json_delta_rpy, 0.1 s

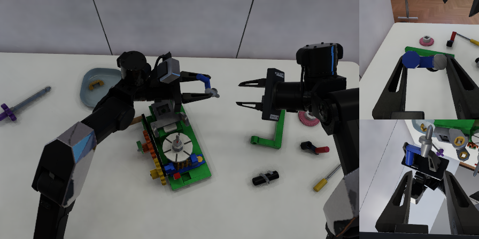R 403 -129 236, 31 74 -59, -92 9 -37, 38. L 443 -48 193, 12 -99 -7, -99 -12 -2, 44. Camera 71 4 894, 38 1 -93, 3 -100 0

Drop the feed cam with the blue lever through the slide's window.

{"right": {"position": {"x": -3.0, "y": 1.5, "z": 4.6}, "rotation": {"roll": -1.7, "pitch": -3.4, "yaw": 1.9}, "grip": 0.81}, "left": {"position": {"x": -1.4, "y": 7.8, "z": -0.6}, "rotation": {"roll": 3.0, "pitch": 1.2, "yaw": 1.7}, "grip": 0.00}}
